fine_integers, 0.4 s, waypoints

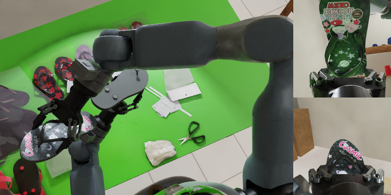R 355 224 447, -36 85 -37, 92 39 0, 84. L 465 -75 308, 33 -83 45, -92 -38 -1, 86. Camera 120 50 1199, 29 -14 -95, -44 -90 0
35462,22366,44704,-11234,-16937,-7595,8372,46543,-7489,30814,10581,-7218,17373,8582

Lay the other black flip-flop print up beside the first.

34389,24541,45896,-11209,-16978,-7587,4290,47546,-9736,29511,10616,-7178,17317,4470
